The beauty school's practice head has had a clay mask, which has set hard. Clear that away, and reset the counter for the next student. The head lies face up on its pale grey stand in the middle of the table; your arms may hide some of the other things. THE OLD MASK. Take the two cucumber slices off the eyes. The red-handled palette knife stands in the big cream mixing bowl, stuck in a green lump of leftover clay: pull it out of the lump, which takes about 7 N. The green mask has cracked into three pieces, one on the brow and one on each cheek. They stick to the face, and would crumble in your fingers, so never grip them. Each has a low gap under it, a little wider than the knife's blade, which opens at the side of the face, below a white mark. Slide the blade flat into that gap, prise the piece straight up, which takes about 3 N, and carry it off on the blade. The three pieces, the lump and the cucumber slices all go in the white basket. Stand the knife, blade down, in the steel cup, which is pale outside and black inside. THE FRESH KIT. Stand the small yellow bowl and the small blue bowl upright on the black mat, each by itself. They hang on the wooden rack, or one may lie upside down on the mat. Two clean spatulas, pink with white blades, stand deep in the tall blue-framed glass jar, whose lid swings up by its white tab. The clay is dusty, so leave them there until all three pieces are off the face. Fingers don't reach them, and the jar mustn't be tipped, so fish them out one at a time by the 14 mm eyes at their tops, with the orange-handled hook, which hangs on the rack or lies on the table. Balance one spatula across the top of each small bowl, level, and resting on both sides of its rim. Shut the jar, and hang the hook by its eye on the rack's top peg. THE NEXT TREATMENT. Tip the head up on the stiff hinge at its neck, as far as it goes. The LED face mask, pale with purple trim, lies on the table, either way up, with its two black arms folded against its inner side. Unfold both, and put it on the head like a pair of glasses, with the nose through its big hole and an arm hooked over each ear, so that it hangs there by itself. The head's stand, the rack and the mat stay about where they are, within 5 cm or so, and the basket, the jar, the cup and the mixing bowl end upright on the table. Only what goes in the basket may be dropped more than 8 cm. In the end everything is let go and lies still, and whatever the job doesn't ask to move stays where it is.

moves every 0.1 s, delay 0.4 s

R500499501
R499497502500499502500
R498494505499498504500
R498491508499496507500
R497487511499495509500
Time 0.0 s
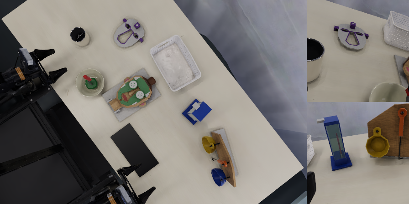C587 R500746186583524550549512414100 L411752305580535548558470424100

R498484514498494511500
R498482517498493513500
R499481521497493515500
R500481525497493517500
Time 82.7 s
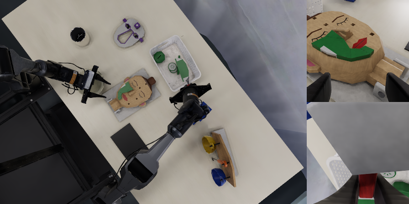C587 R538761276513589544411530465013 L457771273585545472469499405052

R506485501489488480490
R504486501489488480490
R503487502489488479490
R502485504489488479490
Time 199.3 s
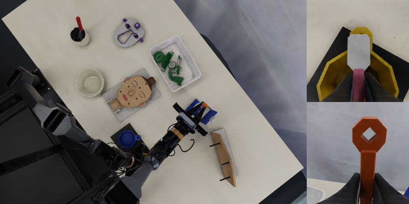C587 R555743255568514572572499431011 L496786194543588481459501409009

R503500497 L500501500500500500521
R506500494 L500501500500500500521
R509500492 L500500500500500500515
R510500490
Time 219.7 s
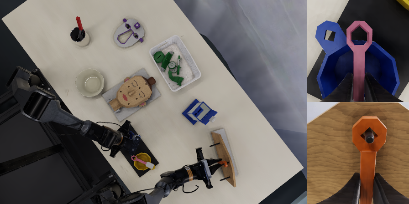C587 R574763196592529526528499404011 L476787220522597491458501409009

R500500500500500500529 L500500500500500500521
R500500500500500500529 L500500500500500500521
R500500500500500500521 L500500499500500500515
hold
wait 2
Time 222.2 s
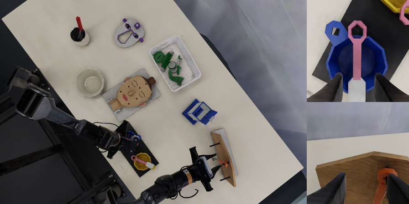C587 R565741204580551532541491409039 L475777220521597491458501409029

R483482525501488504500
R485489522501489504500
R488493521500490504500
R490495521500491504500
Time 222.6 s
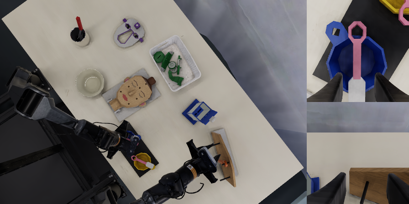C587 R561734215568560542557494418039 L475776220522597491458501409029

R491499519500492504500
R492501516500494504500
R493501513500495504500
R494502512499495504500
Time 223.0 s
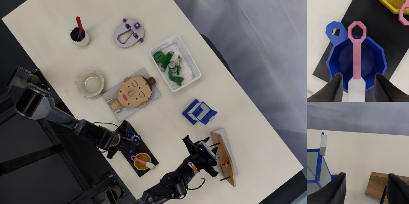C587 R559731221561563549565496424039 L475776220522597491458501409029

R495502512499495504500
R494504512499495504500
R495503510499496503500
R496502507499497501500
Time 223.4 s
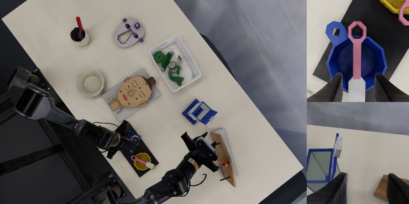C587 R557731224556565551569498428039 L475776220522597491458501409029

R497501505
R497500504
R497500503
R497500503
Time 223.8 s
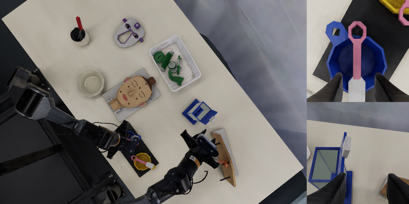C587 R557732227552568553572500430039 L475776220522597491458501409029

R498500503
R499500502
hold
hold
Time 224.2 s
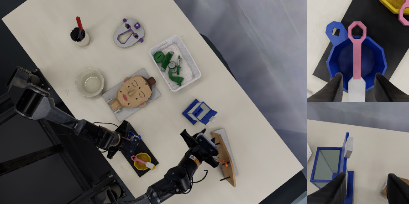C587 R557732227551568553572500431039 L475776220522597491458501409029

hold
hold
R505507505500500500461 L505497512500494499530
R509513510500500500461 L510493524500489499530
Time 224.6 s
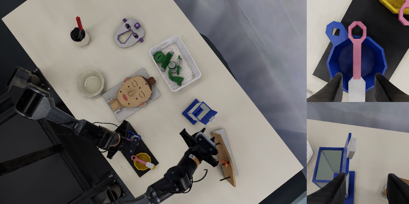C587 R556732228551568553572499431039 L475776220522597491458501409029

R516520516500500500476 L514490534500484498517
R521522521501500499495 L515491540500482499500
R522520521 L514493542501482499500
R520518519502501499500 L513493541501482499500
R514509518503502499500 L512494541501482500500
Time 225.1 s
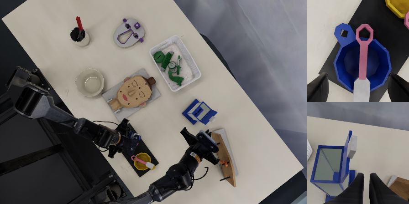C587 R557736230550569553573499432002 L477774223524597492464501407058

R508502518503502499500 L512495541501482500500
R498491518503502498500 L512497541501482499500
R490483518502502498500 L514496540500481498500
R484482519 L516496540500481498500
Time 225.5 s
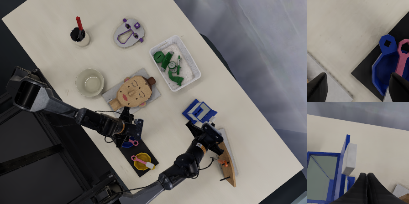C587 R563744236549570553574499433000 L483770236528596497483502402060

R481480521502502498500 L516498540500481498500
R479485521502502499500 L516500540500482498500
R478491521502502499500 L516505540500482499500
R480501519 L515509541500481499500
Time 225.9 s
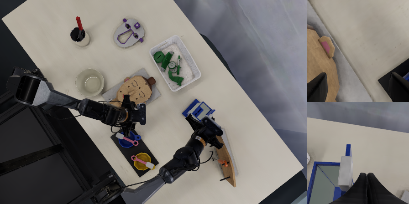C587 R561744243549570552574499433000 L488768251529596505506503400060

R483509516503501499500 L515511541501481499500
R488517511503501499500 L515511540501481499500
R493521506 L516511540500482499500
R497521503 L516511540500482499500
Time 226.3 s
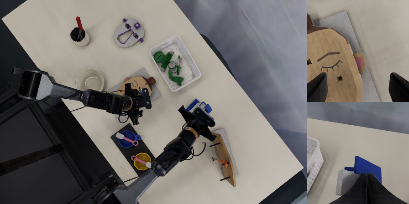C587 R554742250549570552574498432000 L493767264531595510526502403060

R499520501 L515512541500481499500
R501513499 L509510528501487500500
R501508498 L504508515501493501500
R497501495 L500506505
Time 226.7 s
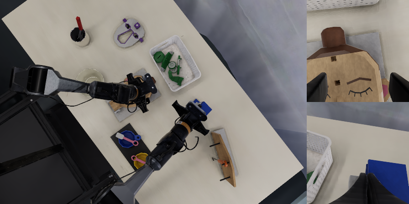C587 R551747253550568553574498433000 L498769275530594516543502410060

R494494492 L500505502
R488483488 L500505501
R483472484 L500505501
R474474486500496501500 L499505501
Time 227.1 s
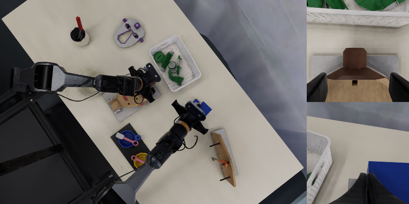C587 R551749254551567554574498432000 L501770283529593521554502416060

R465482488500492501500 L499503501
R458495492500489501500
R455502494500488501500
R455507496501488501500
